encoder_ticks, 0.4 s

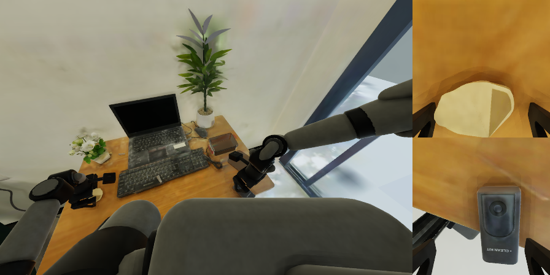R joints -84 43 -113 -114 108 32 19, 275 -94 78, -6 19 -98, 59 -79 -19, 74. L joints 52 59 60 -119 -28 11 -90, 252 550 14, -7 12 -99, -88 -48 0, 77. Torso joints 565. Base. Camera 64 58 577, 70 0 -72, 0 -100 0
1093,2542,765,747,3279,2417,2266,74,2643,2714,2728,692,1733,2178,1029,77,565,0,0,2048

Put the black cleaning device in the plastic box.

932,2365,596,759,3406,2288,2266,75,2629,2684,2772,673,1723,2153,971,81,565,0,0,2048
